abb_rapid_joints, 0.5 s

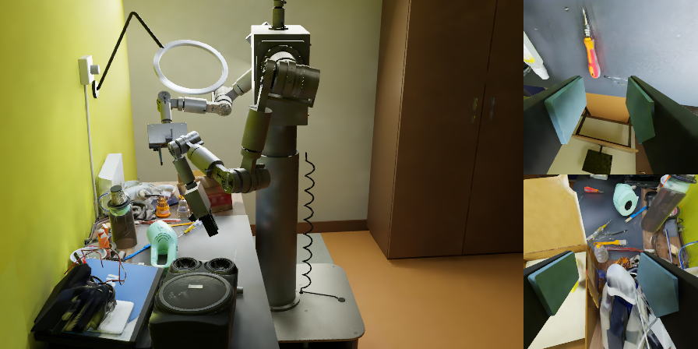R joints 139 -79 -106 -51 64 99 -88, 411 -146 201, -12 68 -72, 98 18 0, 59. L joints -102 -92 142 -94 -24 125 -63, 237 279 108, -40 18 -90, 1 -98 -20, 39. Torso joints 97. Base. Camera 152 1896 883, -4 -94 -34, -100 4 0
T_ROB_R: MoveAbsJ [139.4,-78.7,-106.4,-51.0,64.2,99.0,-88.4], vmax, fine, tool0;
T_ROB_R: g_MoveTo 59.2;
T_ROB_L: MoveAbsJ [-101.6,-92.2,142.3,-94.2,-23.5,125.0,-63.0], vmax, fine, tool0;
T_ROB_L: g_MoveTo 39.0;
Set_torso [97.4];
Set_base [0.0,0.0,0.0];

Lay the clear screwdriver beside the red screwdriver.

T_ROB_R: g_MoveTo 60.4;
T_ROB_L: g_MoveTo 39.9;
Set_base [-0.8,-24.0,-0.7];
